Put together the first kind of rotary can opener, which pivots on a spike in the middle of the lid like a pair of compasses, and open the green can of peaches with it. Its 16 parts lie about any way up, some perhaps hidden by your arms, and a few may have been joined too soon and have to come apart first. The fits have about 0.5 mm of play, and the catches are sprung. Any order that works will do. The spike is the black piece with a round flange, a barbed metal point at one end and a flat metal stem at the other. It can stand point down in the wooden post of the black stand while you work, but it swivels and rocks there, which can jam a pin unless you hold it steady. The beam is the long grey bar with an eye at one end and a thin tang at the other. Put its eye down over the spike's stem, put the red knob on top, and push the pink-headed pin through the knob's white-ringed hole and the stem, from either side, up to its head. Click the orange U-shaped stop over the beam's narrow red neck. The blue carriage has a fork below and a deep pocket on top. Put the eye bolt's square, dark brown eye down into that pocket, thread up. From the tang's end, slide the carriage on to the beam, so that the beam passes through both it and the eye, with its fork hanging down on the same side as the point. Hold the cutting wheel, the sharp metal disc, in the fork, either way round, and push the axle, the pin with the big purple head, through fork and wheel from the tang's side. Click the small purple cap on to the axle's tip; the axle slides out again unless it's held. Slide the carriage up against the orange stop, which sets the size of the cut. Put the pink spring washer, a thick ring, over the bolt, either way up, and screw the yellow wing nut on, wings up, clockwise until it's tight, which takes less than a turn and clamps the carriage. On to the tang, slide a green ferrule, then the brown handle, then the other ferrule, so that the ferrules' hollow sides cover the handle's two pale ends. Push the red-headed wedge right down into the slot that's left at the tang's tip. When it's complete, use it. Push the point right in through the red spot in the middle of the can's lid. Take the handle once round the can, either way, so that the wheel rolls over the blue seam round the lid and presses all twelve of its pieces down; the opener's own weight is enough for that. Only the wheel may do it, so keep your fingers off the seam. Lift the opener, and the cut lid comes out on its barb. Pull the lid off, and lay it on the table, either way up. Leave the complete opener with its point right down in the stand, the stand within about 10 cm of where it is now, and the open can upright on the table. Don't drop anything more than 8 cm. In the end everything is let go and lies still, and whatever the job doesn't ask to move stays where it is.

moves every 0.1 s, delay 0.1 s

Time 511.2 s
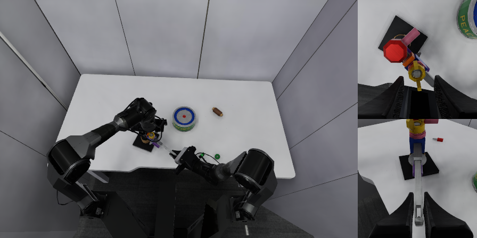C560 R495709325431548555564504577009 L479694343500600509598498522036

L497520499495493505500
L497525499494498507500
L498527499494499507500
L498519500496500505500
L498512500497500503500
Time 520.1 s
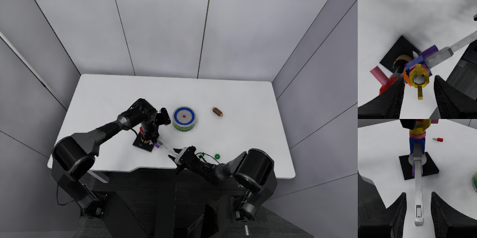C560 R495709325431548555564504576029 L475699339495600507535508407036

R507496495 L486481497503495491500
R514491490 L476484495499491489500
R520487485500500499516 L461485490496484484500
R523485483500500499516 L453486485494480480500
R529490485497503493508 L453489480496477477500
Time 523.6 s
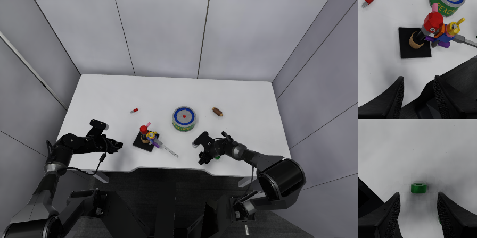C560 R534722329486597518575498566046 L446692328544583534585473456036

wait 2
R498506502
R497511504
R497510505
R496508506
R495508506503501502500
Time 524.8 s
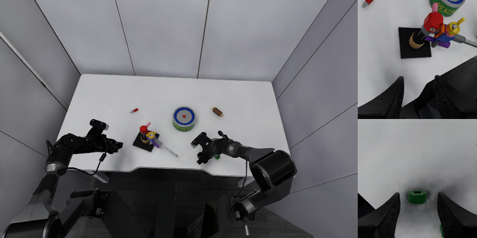C560 R533728331487598517575499566046 L446692328544583534585473456036

R497508502
R498505501
R499503500
hold
hold
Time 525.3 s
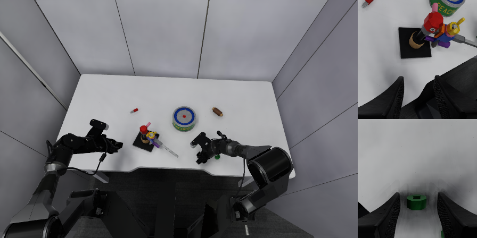C560 R532730332487598517576499565046 L446692328544583534585473456036

hold
hold
hold
hold
R500501499500500500460
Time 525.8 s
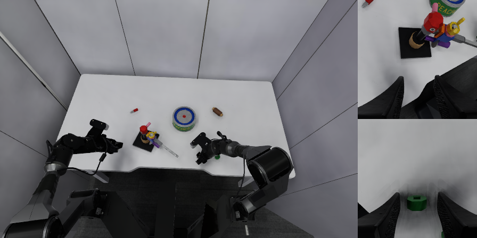C560 R532730332486597518576498565046 L446692328544583534585473456036

R500500500500500500460
R500500500500500500468
R500500500500500500476
R500500500500500500476
R500500500500500500476
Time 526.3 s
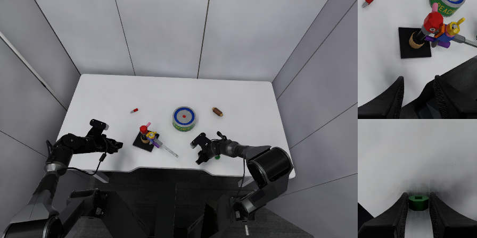C560 R532730331486597518576498565025 L446692328544583534585473456036

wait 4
R500491500
R500482500
R493473496501498500490
R485466494501497501490
R476467488502495501490
R472470483502495501490
R469473480502495501490
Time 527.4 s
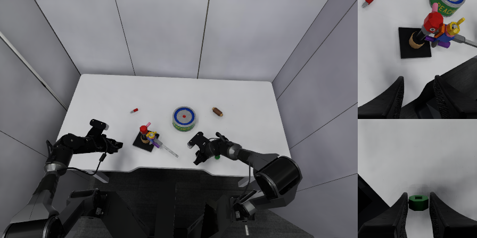C560 R527721328485597519573498569025 L446692328544583534585473456036

R479480487502497501490
R477483488502497501490
R475484488502497501490
R472484488503496502490
R478485491503497502490
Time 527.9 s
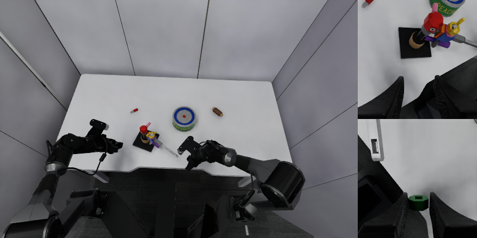C560 R517716321483597519568498573025 L446692328544583534585473456036

R481486495502498502490
R483487498
R485488500502500501490
R488491501
R490493501502500500490
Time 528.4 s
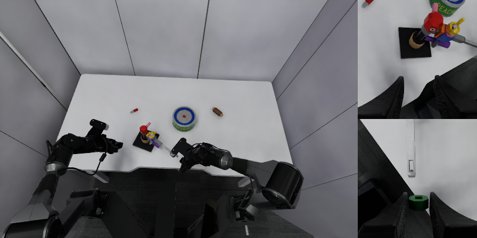C560 R508712318479596521566498575025 L446692328544583534585473456036

R493494501
R493495503
R493495505
R492495507
R494495506
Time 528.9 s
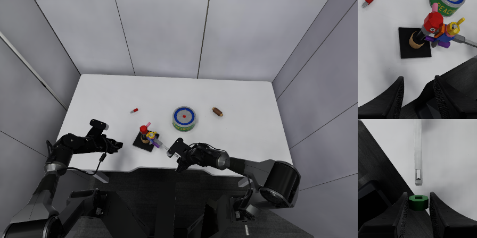C560 R505711318479595522566497575025 L446692328544583534585473456036

R497496504
R499497503
R500497502
R500497502
R500497503
R500497503
R500496503
R500497502
R500497503
R500497503
R500496503
R499496503
R500497503
R500497503
R500496503
R500496503
R500497503
R500497503
R500496503
R500496503
R500496503
R500497503
R499496503
R500497502
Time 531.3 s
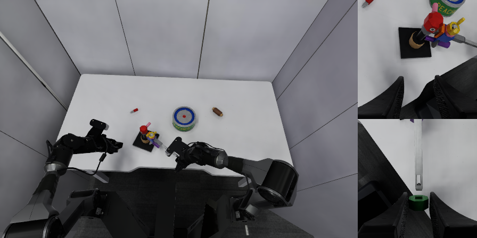C560 R504710319479595522566497576025 L446692328544583534585473456036

R500497502
R500498502
R500498502
R500498502
R500498502
R500498502
R500498501
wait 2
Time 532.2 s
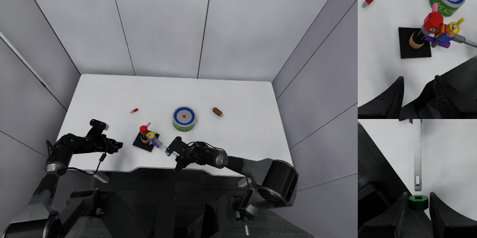C560 R504710319480595522566497575025 L446692328544583534585473456036

hold
hold
R497498502
R495498503
R496499503
R498501501
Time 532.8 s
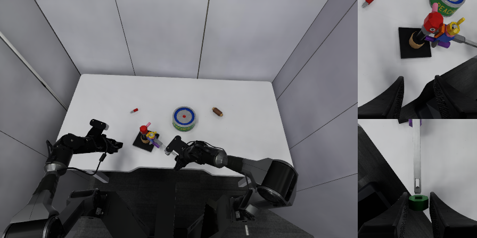C560 R503709320479595522566497575025 L446692328544583534585473456036

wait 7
R499500501
R497500502
R496499503
R495499503
R495499503
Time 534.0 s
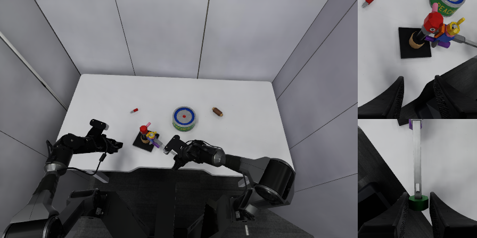C560 R502710321480595522566497575025 L446692328544583534585473456036

R495500503
R497499502
R499499501
hold
hold
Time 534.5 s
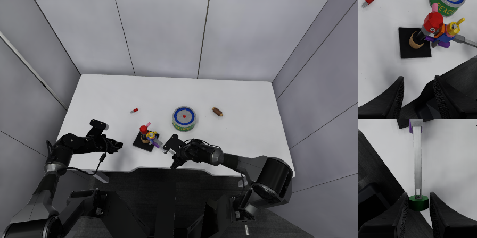C560 R501710321480595522566497575025 L446692328544583534585473456036

R497499502
R495499504
R495499504
R494499504
R494499505
R495499504
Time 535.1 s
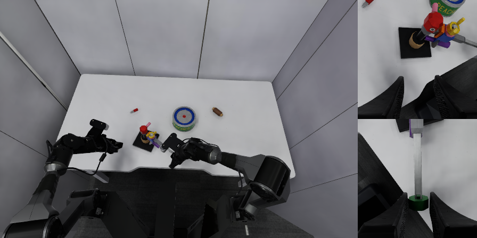C560 R499709323480595522566497575025 L446692328544583534585473456036

R495499504
R494499504
R495499504
R495499504
R494499504
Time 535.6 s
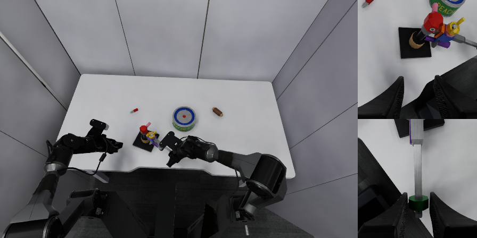C560 R497709324480595522566497575025 L446692328544583534585473456036

R495499504
R495499504
R495499504
R495499504
R495499504
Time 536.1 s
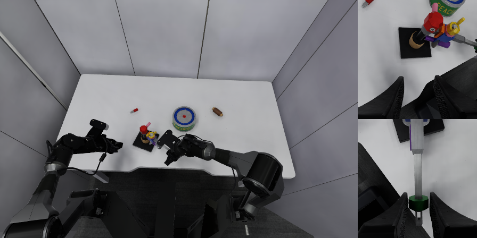C560 R495709326480595522566496575025 L446692328544583534585473456036

R494499504
R495499503
R495499504
R494499504
R495499504
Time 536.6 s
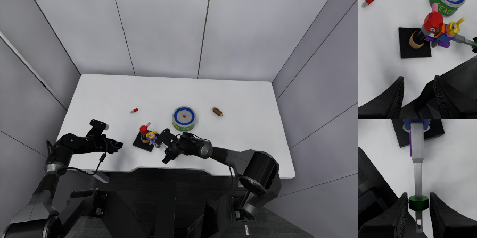C560 R492709328480595522566496575025 L446692328544583534585473456036

R495499504
R495499504
R495499503
R495499504
R494499504
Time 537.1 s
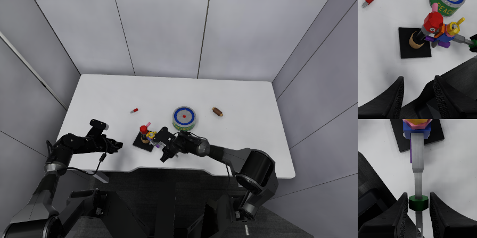C560 R490709329480595522566496575025 L446692328544583534585473456036

R495499503
R495499504
R494499504
R495499503
R495499503
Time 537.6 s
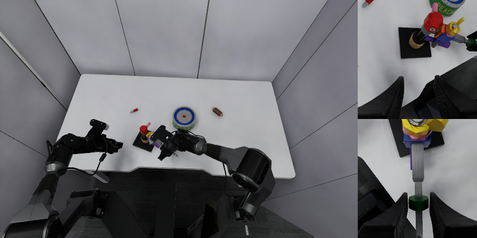C560 R488708331480595522566496575025 L446692328544583534585473456036

R495499504
R495499504
R495499504
R494498504
R495499503
